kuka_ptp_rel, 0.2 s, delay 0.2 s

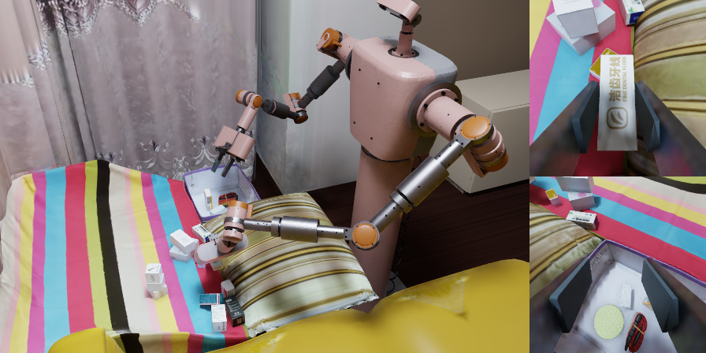R joints 117 -65 -104 -103 41 77 -8, 524 -267 135, 62 36 -70, 50 -86 0, 42. L joints -141 -86 143 -49 -73 63 60, 645 103 78, 6 -62 -78, -99 -11 1, 29. Camera 863 1184 1122, -28 -78 -56, -94 33 0

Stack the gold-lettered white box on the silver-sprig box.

R: GRIP(41.3)
L: PTP_REL {A1 0.07, A2 -7.02, A3 -0.02, A4 4.14, A5 12.44, A6 -5.19, A7 -16.27}
L: GRIP(23.7)
